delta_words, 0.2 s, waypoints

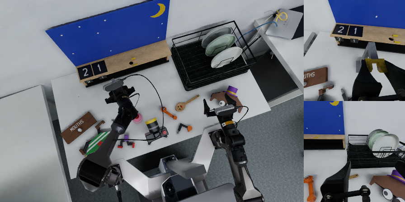R 313 902 271, -22 25 94, 97 -6 24, 102. L -174 879 316, -35 67 66, 89 3 45, 41. Camera 1080, 0 96 28, 100 0 0

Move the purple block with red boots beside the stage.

R right 0 L right 17 up 6 near 2 tipaway 1 cw 9 tipright 1 close 41
